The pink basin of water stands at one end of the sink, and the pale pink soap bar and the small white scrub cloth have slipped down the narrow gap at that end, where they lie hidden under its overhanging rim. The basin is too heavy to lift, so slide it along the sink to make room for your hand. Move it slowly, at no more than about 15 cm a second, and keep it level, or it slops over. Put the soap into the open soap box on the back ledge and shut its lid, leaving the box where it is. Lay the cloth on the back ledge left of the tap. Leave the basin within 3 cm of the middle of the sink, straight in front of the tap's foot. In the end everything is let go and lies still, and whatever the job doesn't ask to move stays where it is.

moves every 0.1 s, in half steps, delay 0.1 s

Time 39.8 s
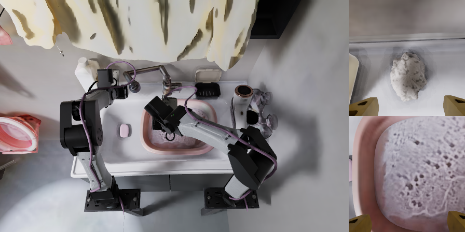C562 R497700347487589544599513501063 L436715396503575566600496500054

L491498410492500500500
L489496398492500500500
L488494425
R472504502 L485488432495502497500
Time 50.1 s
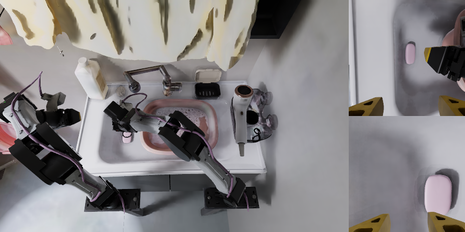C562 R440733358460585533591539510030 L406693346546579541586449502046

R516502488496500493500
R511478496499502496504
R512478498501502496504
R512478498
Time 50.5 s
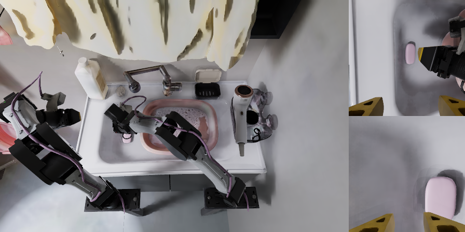C562 R441736358461587531592538509021 L406693346546579541586449502046

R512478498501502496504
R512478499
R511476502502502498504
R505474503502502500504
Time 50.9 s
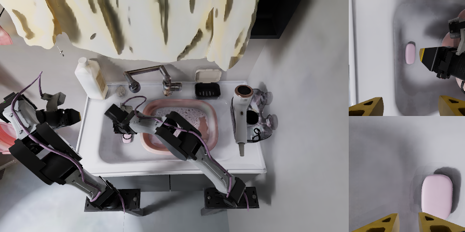C562 R443736357463588530593536509014 L406693346546579541586449502046

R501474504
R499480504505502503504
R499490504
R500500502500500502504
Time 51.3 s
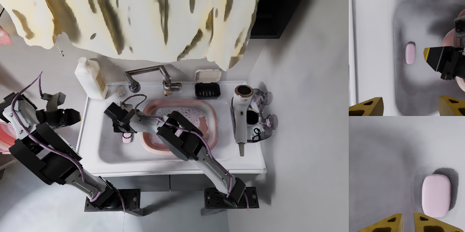C562 R443732357463587532593536509006 L406693346546579541586449502046

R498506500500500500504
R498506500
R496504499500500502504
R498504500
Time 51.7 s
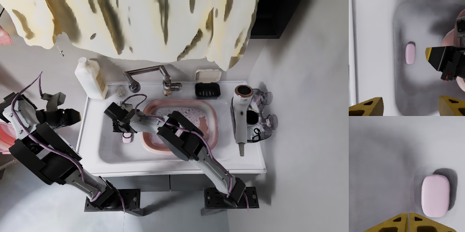C562 R443732357463587532593536509000 L406693346546579541586449502046

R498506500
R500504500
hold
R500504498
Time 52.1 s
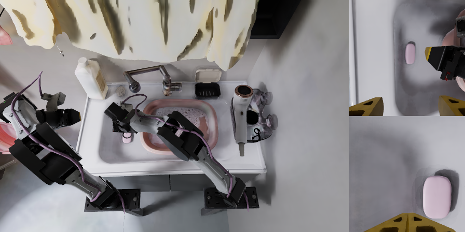C562 R443732358462587532593537509000 L406693346546579541586449502046

R502504498
R508524498498502490522
R514544497498504482522
R520562496499508474536
R523580495497510468523
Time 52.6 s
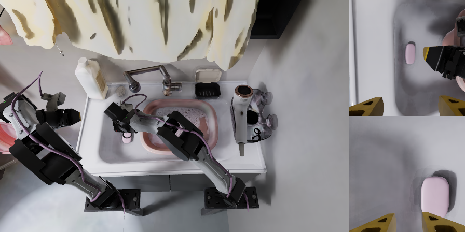C562 R443733358466588534594534508032 L406693346546579541586449502046

R526590488495508466526
R528588486495506468515
R525566491495506477508
R517554494498504482500
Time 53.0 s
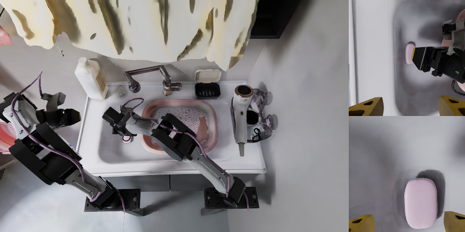C562 R446744357478592533597522504058 L406693346546579541586449502046

R509546496498502488500
R503546497498502492500
R505544493498500492500
R503542493498500492500
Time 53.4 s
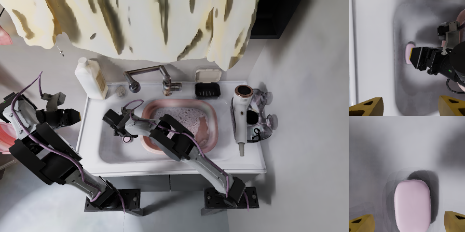C562 R446747357480592533598520503058 L406693346546579541586449502046

R501540496499500494500
R499542496
R499544496
R499544496
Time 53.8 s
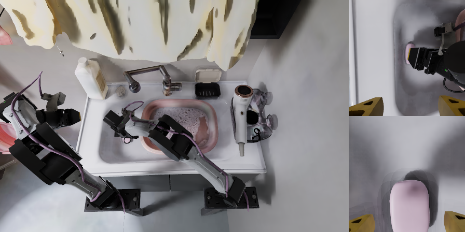C562 R446749357481592533598520503058 L406693346546579541586449502046

R499536496
R499528496
R499524496
R499522496
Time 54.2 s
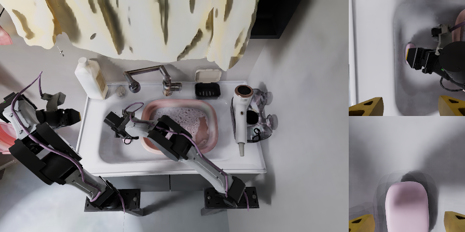C562 R446751357481592533598519503058 L406693346546579541586449502046

R503522495
R505516495
R503508497
hold
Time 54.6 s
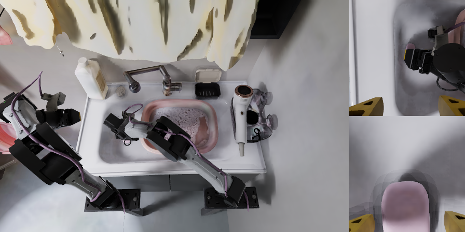C562 R446754357482593533598518503058 L406693346546579541586449502046

hold
hold
hold
hold
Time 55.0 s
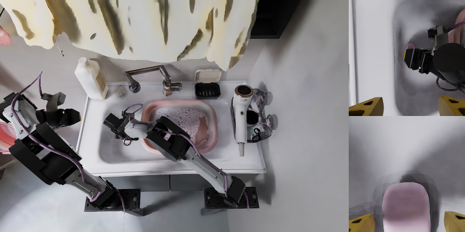C562 R446754357482593533598518503058 L406693346546579541586449502046

hold
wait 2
R498508500
R496516499
R493522497
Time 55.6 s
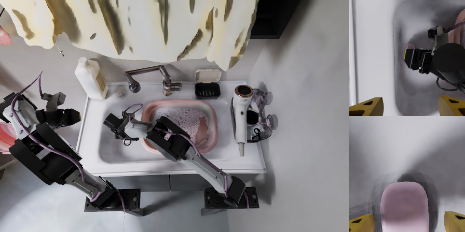C562 R446754357482593533598518503058 L406693346546579541586449502046

R493526497
R491526498
R490522500
R493524497500500502496
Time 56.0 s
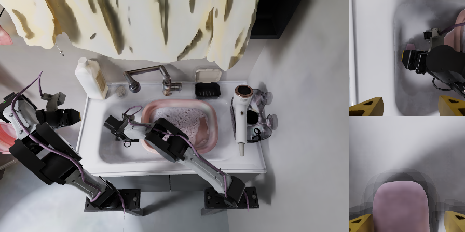C562 R446757356484593532599516503058 L406693346546579541586449502046

R497530495498500500495
R500536492
R502536491
R502536491496498501495
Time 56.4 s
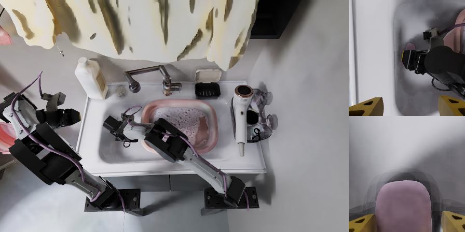C562 R446757356484593533599516503053 L406693346546579541586449502046

R502536491496498501495
R505536493
R509536492
R509536492
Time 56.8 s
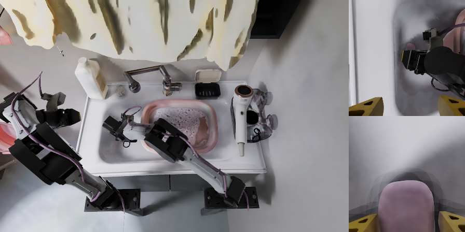C562 R445757356484593533599516503049 L406693346546579541586449502046

R507536492
R509536492496498499494
R507536492496498499494
R510536492495498497489
R510536492493500497489
R512536491493500497494
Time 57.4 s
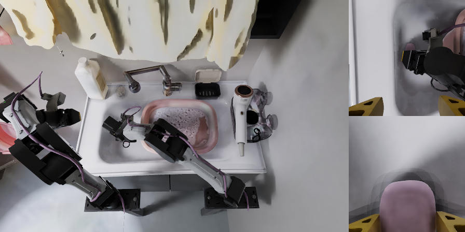C562 R444757356483593533599517503043 L406693346545579541586449502046

R512536491493500497494
R507526496498500498494
R503516503500500502504
R503516503
R502518502
R502518502
R502518502
R503518503
R502518502
R502518502
R503518503
R502518502
R502518502
R502518502
R502518502
R502518502
R502514502498500502514
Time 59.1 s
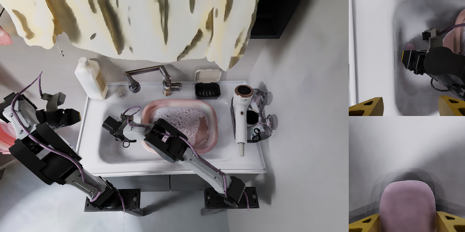C562 R444757356483593533599517503043 L406693346545579541586449502046

R500512502498500502508
R506514501500500498500
R506516501498498500500
R515518501499500496500
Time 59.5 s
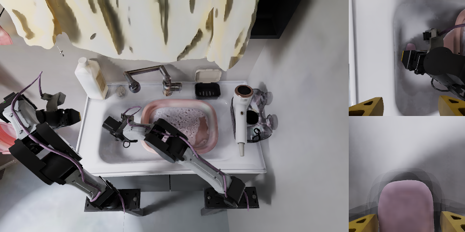C562 R445757356485593534599515503051 L406693346545579541586449502046

R521520502498500492500
R527522500498500490500
R533524499499500486500
R535532493497498484500
R536536488494498483500
R536538486493498485500
R536538488493498485500
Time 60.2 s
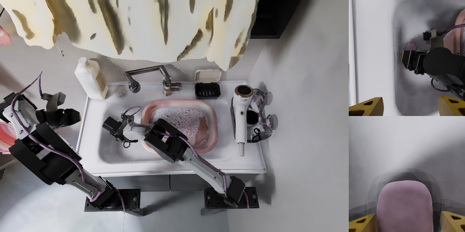C562 R446758356486593534599514503051 L406693346545579541586449502046

R536540488493498485500
R536538486493498485500
R534538487493498485500
R534538487493498485500
R534538487493498485500
R534538487493498485494
R534538487493498485494
R536538486493498485489
R538538486493498485489
R538538486493498485489
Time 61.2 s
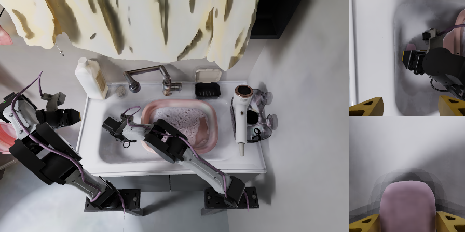C562 R445758356485593534599514503043 L406693346545579541586449502046

R538538486493500485494
R538538486493500485494
R531528491496500489494
R526518497498500490504
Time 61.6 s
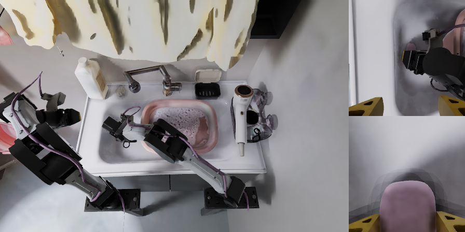C562 R445758356485593534599514504043 L406693346545579541586449502046

R526518497498500490500
R526518497498500490500
R526518497498502490500
R526518497498502490500
R526518497498502490500
R526518497498502490500
R526518497498502490500
R526518497498502490500
R528518496498502490500
R528518496498502490500
R526518497498502490500
R526518497498502490500
R528518496498502490500
R516508497497502495500
R505498497498502498500
R507490494
R507484494
R507484494
R507484494
R507484494
R507484494
R507484494
R507484494
R507484494
R507484494
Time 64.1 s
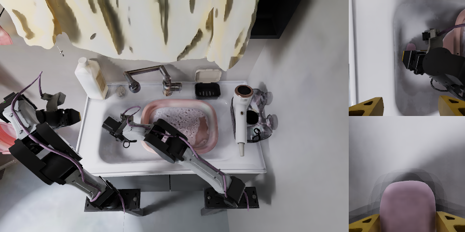C562 R445758356486593534599514504043 L406693346545579541586449502046

R505484495
R503484497
R498484498
R492482502
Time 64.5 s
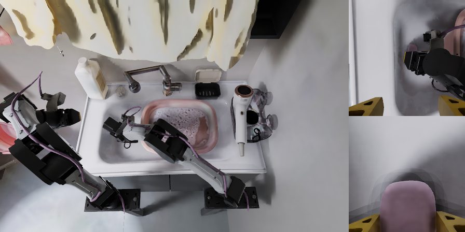C562 R447758355488594533599511503043 L406693346545579541586449502046

R492482502
R491482504
R489482504501500506500
R487482505502500508500
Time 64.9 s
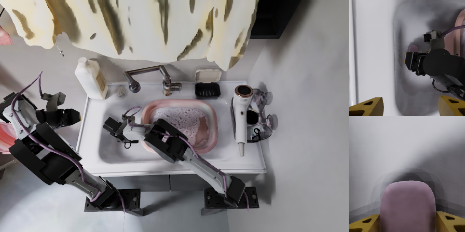C562 R448758354490594533599510503043 L406693346545579541586449502046

R485482505502500508500
R483482508502500508500
R482484510504500507500
R482484510504500507500
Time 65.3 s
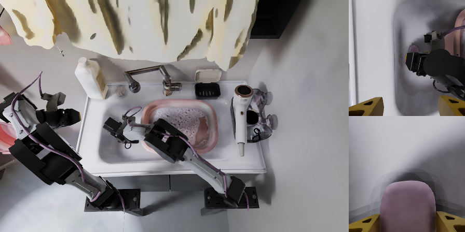C562 R449758354490594532599510503043 L406693346545579541586449502046

R474462512504500511500
R464440514507500515500
R466432513507500515500
R470432514509500512500
R477446515508500510500
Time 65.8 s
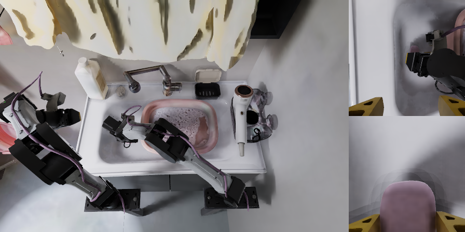C562 R446753354486594532599513503043 L406693346545579541586449502046

R482468512506500507500
R488482509505500505500
R490486508
R488486509505500503500
